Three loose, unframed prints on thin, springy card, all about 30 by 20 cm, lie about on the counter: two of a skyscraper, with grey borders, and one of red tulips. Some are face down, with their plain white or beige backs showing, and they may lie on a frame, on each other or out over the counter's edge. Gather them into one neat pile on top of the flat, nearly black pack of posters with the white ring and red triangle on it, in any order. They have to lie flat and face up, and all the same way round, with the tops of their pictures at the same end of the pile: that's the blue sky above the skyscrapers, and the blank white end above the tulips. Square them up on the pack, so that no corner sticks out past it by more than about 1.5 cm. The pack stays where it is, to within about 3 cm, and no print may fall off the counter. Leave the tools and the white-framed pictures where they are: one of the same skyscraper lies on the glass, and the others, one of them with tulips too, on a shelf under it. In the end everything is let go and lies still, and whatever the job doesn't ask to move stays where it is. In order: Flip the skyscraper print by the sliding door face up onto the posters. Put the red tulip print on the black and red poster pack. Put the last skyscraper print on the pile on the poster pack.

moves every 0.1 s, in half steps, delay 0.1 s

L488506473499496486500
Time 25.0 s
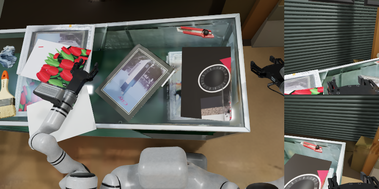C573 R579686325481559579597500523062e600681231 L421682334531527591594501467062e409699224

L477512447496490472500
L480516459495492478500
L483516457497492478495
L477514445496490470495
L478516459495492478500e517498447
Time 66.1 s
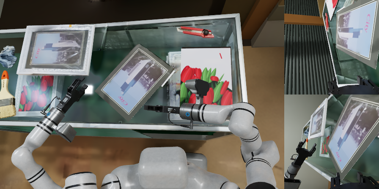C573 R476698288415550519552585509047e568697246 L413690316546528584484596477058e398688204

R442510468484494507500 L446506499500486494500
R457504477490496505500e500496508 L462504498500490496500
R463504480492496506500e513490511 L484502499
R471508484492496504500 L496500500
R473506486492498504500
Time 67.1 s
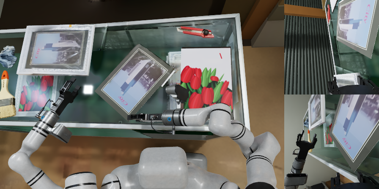C573 R460701279412546506546589498047e568695250 L404691316540526588489597476058e399689203

R486502493
R487500491496498502500e511488513
R490500493e519484515
hold
hold
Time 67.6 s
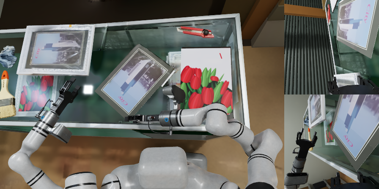C573 R457702277411545504545589496047e569693252 L404691316540526588489597476058e399689203

hold
hold
R500508500
R498512500
R498514502
R498510500
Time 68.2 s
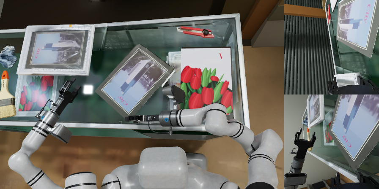C573 R457703278411546504546589497047e570693252 L404691316540526588489597476058e399689203

R498510500e516492501
R498510500e518490503
R504508502
R502504502
R502504500
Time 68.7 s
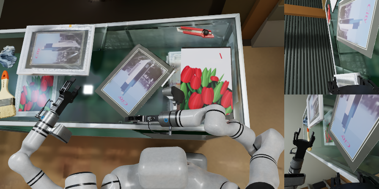C573 R457705277411545504545589496047e572692251 L404691316540526588489597476058e399689203

R502504500
R502504500
R502504500
R502504500
R502504500
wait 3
R485502515500506500500
R468502530500512500500
R458502536500514500500
R456502533500512500500e468492526
R458502534500512500500e472486528
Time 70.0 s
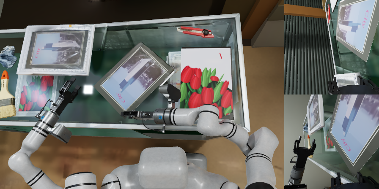C573 R451705284411544512544590492045e566693253 L404691316540526588489597476058e399689203

R460504538500514498500
R461502542500514498500
R462502538500514498500e467488524
R465502544500516500500e472484524
R469502546502516500500
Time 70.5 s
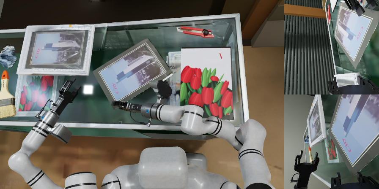C573 R442705293414545523543589486045e559691258 L404691316540526588489597476058e399689203

R471504550500518500500
R469504548498518500500e461484520
R480504527498510498500e484476525
R485504523502506496500
R484504531498510498500
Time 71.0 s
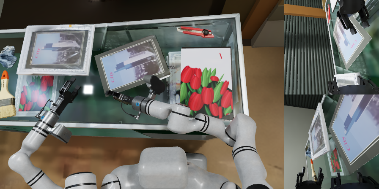C573 R435705306418544536540590481045e551688263 L404691316540526588489597476058e399689203

R480504529498512500500
R485504513498506500500e495476522
R488504507498504500500e502470528
R493504516500504498500
R493504516500506498500
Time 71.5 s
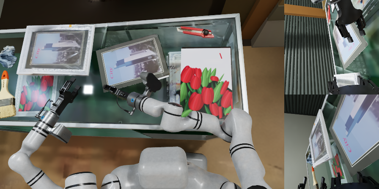C573 R432705312421544542539590478045e548683266 L404691316540526588489597476058e399689203

R493504512
R492504508496504500500e497474520
R491504510496506502500e499468524
R491504512
R496504508
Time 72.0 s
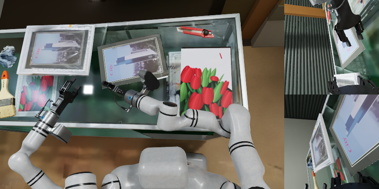C573 R431705315422544545537590476045e546680269 L404691316540526588489597476058e399689203

R498504500
R498504498e498490506
R498504498e498490506
R498504498
R500504496
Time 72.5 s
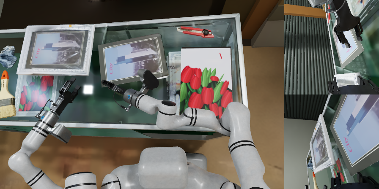C573 R430705316423544545538590477045e546678271 L404691316540526588489597476058e399689203

R500504498
R498504496
R498504496
R500504498
R500504498
R500504498
R500504498
R500504498
R528504500498498498500
R558504503498494498500
R552504509
R557504513500496500500
R566504506500492500500
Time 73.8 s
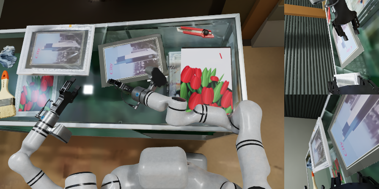C573 R438705317421545542539589477045e555676272 L404691316540526588489597476058e400689203

R555504513
R551504517500496498500 L518504507500498498500
R555504513500490498500 L537506514502494498500
R546502537500492500500 L551508517502494500500
R525502554500492498500 L549508517502492500500
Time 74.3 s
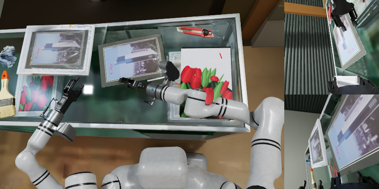C573 R450705319418544535540590481045e568669273 L409691318538525589490597477058e403692203

R509502559500490498500 L547508517502492500500
R504500562498492498500e471500508 L549506517502492500500
R505502550496490502500 L549506517502492498500
R504506528492488504500 L549504517502494498500
R513504515494488502500 L547506517502492500500
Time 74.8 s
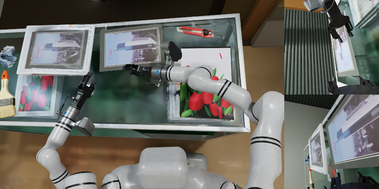C573 R453705332415545527543589487045e566663276 L421694322532525592492597477058e413697202

R523504509498488500500 L549504517502492500500
R526504508498490500500 L547502515504494498500e530508494
R522504507498492500500 L537500514504494498500e515500489
R518504507500492498500 L523504509500494500500
R508504504 L512500507
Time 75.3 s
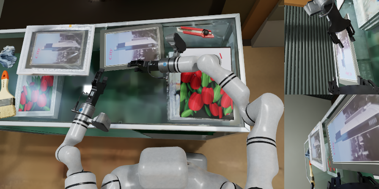C573 R458705334412545518543589489045e563665276 L432695326527523593494597478058e421700201

R508504504500496498500 L516500505
R510504505 L518502505502498500500e491494489
R510504507500498500500 L520502505e485492487
R508504506502496498500 L508502504
R508504506 L508504504500498502500
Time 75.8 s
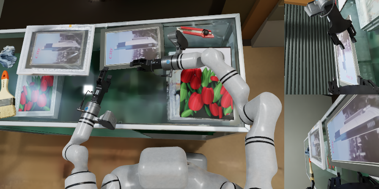C573 R461705335412544514544590491045e561664277 L436696327525522594495597478058e422700200

R508504504502498498500 L516502505
R510504505502496498500 L516500503500498498500e486494495
R506504506 L510500503e478492493
R500504504
R498504504 L496502500
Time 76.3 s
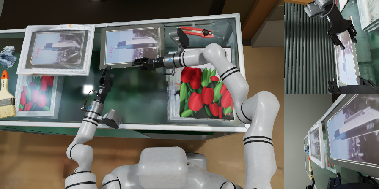C573 R463705335411545511544589492045e559663277 L438696328523522595496598479058e422700200

R498504504
R498504504
R500504502
R502504500
R502504500
